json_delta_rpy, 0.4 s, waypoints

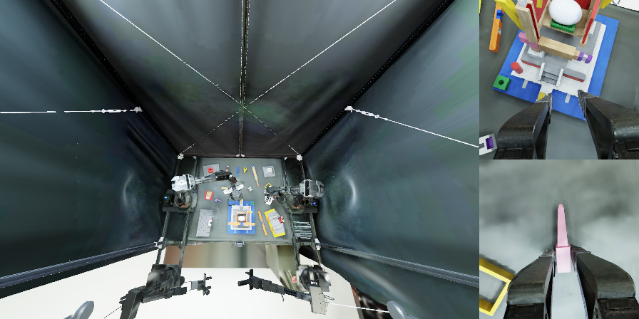R 27 -263 15, -10 -25 -96, -94 35 0, 13. L -9 25 160, -65 -22 -72, -35 93 4, 26. Camera -180 15 1234, 43 -1 -90, 1 -100 1

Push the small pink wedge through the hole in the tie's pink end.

{"right": {"position": {"x": -0.8, "y": -1.7, "z": 7.4}, "rotation": {"roll": -1.0, "pitch": 0.1, "yaw": -0.1}, "grip": 0.00}, "left": {"position": {"x": 4.4, "y": -0.1, "z": -2.3}, "rotation": {"roll": -0.1, "pitch": 2.7, "yaw": -0.5}, "grip": 0.42}}
